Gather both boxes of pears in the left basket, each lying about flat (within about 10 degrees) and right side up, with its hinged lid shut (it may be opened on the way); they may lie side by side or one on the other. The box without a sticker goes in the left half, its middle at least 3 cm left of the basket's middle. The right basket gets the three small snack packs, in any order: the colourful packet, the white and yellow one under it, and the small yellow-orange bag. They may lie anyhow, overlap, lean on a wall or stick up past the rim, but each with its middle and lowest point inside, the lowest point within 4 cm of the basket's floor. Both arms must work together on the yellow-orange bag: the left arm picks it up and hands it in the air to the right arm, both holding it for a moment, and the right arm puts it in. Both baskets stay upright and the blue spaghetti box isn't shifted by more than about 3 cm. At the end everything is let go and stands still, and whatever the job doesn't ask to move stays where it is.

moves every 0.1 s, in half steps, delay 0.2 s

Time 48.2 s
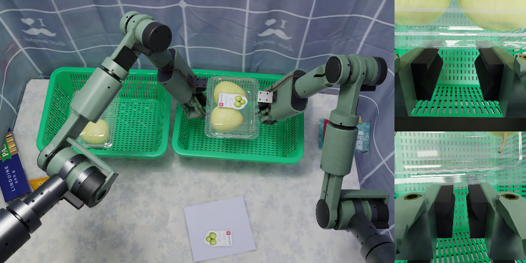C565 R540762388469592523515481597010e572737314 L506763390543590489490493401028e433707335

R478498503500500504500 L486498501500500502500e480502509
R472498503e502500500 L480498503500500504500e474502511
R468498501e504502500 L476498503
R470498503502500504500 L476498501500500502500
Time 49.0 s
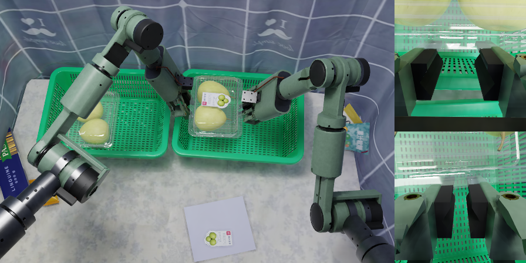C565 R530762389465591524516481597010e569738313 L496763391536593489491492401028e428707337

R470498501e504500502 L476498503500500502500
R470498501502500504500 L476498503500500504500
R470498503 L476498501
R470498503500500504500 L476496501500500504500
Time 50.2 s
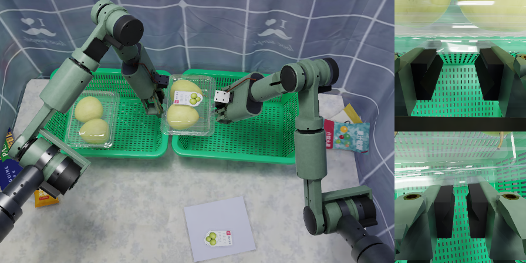C565 R512763391461588527518479596010e565738312 L478762392527596488493490401028e417708341

R468496503e508500504 L476500501498500504500e480494509
R470496503502500504500 L476498503500498504500e476496509
R468496503502502506500 L474498503
R470498503 L478498501500500502500
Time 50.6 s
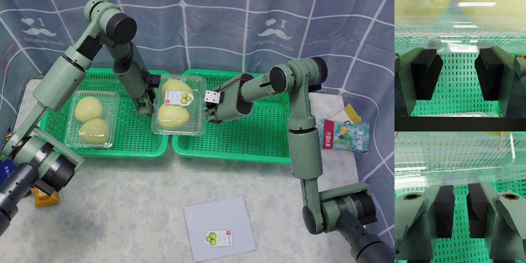C565 R506763391459587527518478596010e565737313 L472762393524596488493489401028e414708342

R472498501e504496508 L480500501500500504500
R470496503500500504500e506496508 L478500501500500504500
R470496505 L476498501498500504500
R468496503502500504500 L474498501
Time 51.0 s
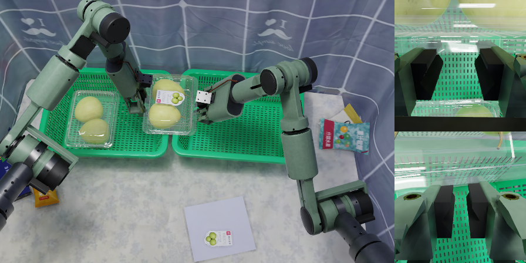C565 R501764391458586528519478596010e563737312 L467762393521597488494489401028e411708343

R468494503502502506500 L476498501500500502500
R468496503 L476500501500500504500
R468498501e504496508 L476500501500500504500
R470496503502500504500e510496510 L478500503e480494507
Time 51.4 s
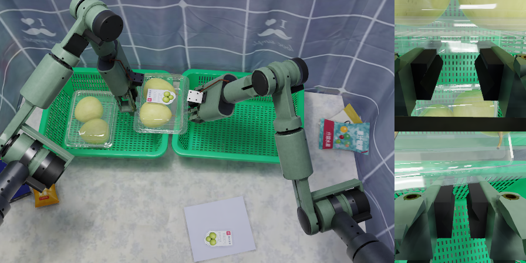C565 R495763392456585529520478596010e562736312 L461762393518598488495488401028e408708344

R472494503 L480500503500500502500e480494507
R470494503502500504500 L476500501500500504500
R468496503502500506500 L476500501498500504500
R466496504 L476498503498500504500
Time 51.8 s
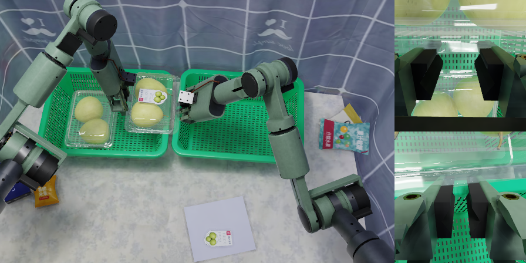C565 R489764392455584529520477595010e562735313 L455762394515598488495488401028e405708345

R466496504500502504500e500492508 L476498501500500504500
R468496503e504494508 L476498501500500504500
R468494503502500504500 L476500501
R470494503502500506500 L480500501500500502500
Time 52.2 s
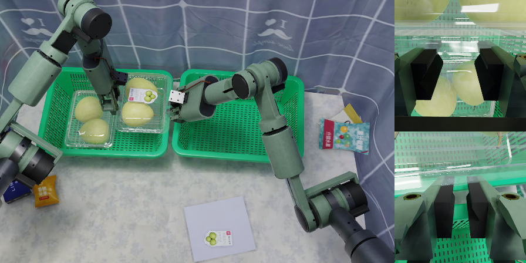C565 R483764393454583530521477595010e560734314 L449761394511599487496487401028e402707345

R470494503 L480500501500500504500
R470494503500502504500 L478500501
R468494503502502506500e500494506 L476500503500500504500
R466494502502500506500e502494506 L474500503
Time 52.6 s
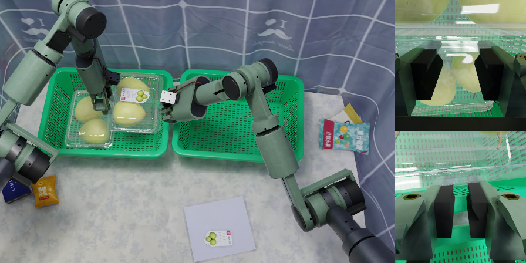C565 R478764393452582531521477595010e558733314 L443761394508599487497487401028e400708345

R468496503 L478498501500500502500
R468494503500502504500 L476500501500500504500
R466494504502502506500 L476500501500500504500
R470494503 L480500501
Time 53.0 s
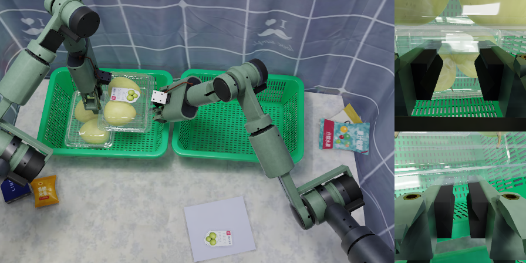C565 R472764394451581531522476595010e557732315 L437761395505599487497487401028e397708346

R470496503e498492508 L480504503498500502500
R470500503e498490508 L480508501
R468500503500500504500 L480506501500500502500
R468500503 L478508501
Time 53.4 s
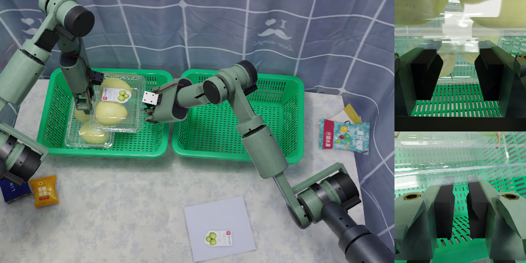C565 R466765394450580532522476594010e555731315 L431762395502599486498486401028e395708346

R470500503502502504500 L480508501
R472500503 L482506501500500502500
R478498501 L488504501
R486502501500500504500e508500506 L496510500
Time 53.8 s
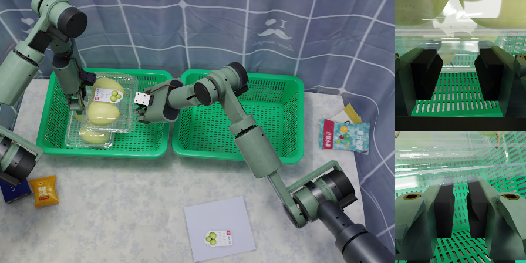C565 R461767395449580533523476594010e553729315 L426763395500599486499486401028e392709345

R490508502e512502505 L500514500
R492508502 L502516500
R490506502 L500514500
R490506502 L500514500
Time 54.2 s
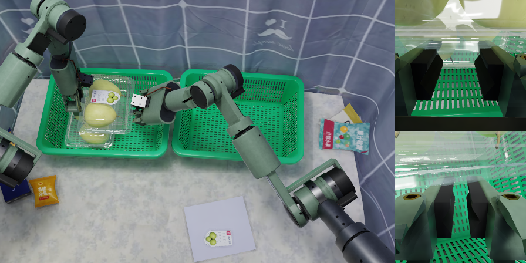C565 R459769395449579533523476594010e553729315 L424765395499599486499486401028e391710345

R492504502 L502512502
R492502502 L502508502
R494504500 L504508500
R494504500 L506508500
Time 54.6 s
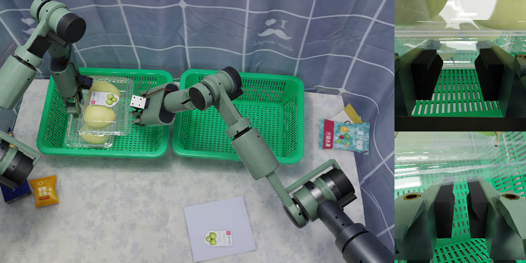C565 R458771395448579533523475594010e553729315 L423768396499599486499486401028e390711345

R494504500 L504508500
R494500500e512502505 L504508500
R496502500e512502505 L506508500
R496500500 L508506500
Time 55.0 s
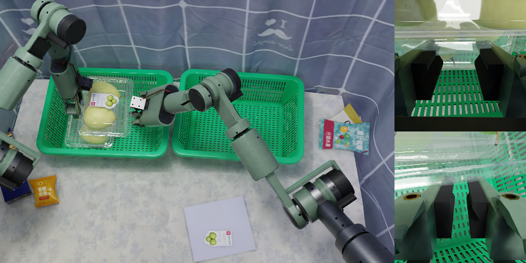C565 R458772396448579533523475594010e553730315 L423769395499599486498486401028e390712344

R496498500 L504504500500502500540
R494498500 L502502502500502500540
R496498500 L502502500500500498537
R496496500 L500500500500498498519
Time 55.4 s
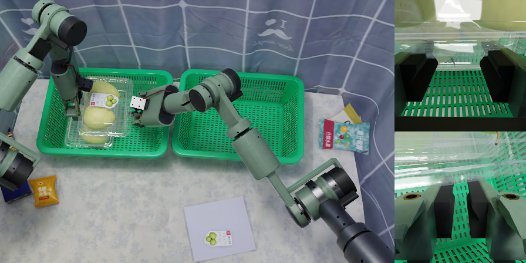C565 R458773396448578533523476594010e554730315 L423770395499599486498486401047e390712344

R498496500 L498500500500500500508
L496500500
L496500500
L496500500
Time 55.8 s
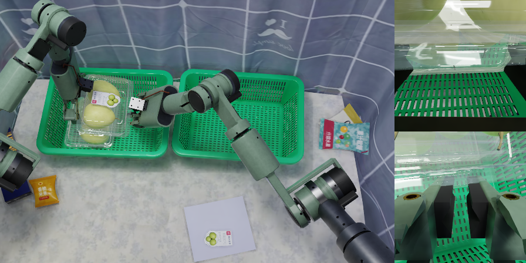C565 R457773395447578533523476594010e554730315 L423770395499599486497486401073e389713344

Re510500506 L496500500
Re510500508 L496500500
hold
hold
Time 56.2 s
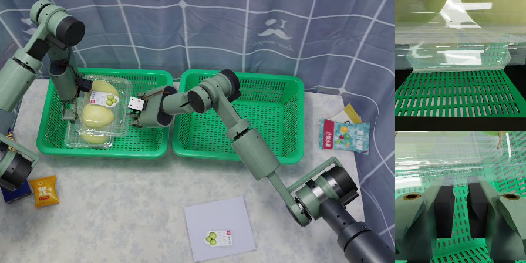C565 R456772395447578533524476594010e555730316 L422770395499599486497486401073e389713344

hold
hold
hold
hold
L500496502e502500500
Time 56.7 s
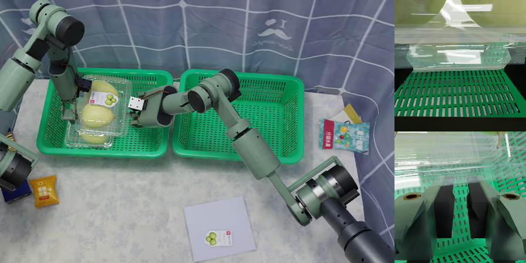C565 R456772395447578533523476594010e555730316 L422770395499599486497486401073e389713344

L500482506504502502500e510500500
L501462512508502504500e520500499
L501446516512502505500e530498501
L497434516514500505500e536498500
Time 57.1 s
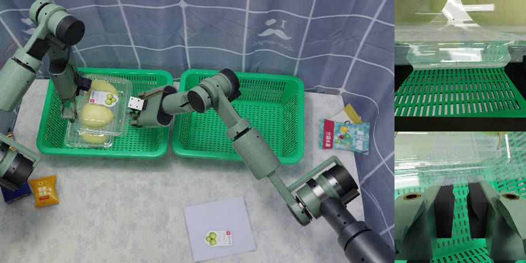C565 R456772395447578533524476594010e555729316 L422768396499599488496488401073e390713344

L493426512514498505500e544496498
L488420505514494505500e550494498
L488420495512490505500e556494495
L481428483508486504500e556492493
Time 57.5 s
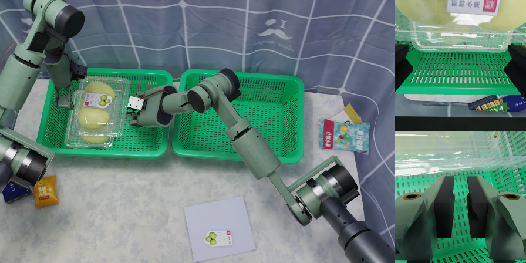C565 R456772395446578533524476594010e555729316 L421753399495600498497498400073e399712344

L483438469504482502500e554494492
L482448459502480500500e552494492
L488458452498480496500e552494490
L492470450494482496500e544492490
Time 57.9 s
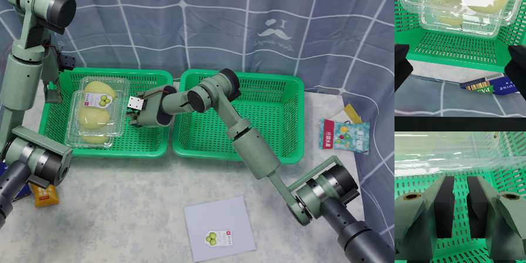C565 R456772395446578533524476594010e555729316 L418739394493600503509503400073e410711342

L496478452494484496500e538494490
L496486462496488498500e526496493
L499492476496492498500e516498495
L502496490e506498500
